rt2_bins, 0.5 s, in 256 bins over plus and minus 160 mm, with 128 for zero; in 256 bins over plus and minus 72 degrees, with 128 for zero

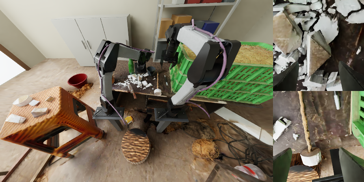R 288 -203 209, 40 -11 -91, -26 -97 1, 63. L 367 2 81, 58 8 -81, 12 -99 -1, 52. Camera -248 -1 547, 65 5 -76, 4 -100 -3

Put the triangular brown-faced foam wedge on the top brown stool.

0 128 128 128 128 128 128 70 129 127 105 128 128 122 99
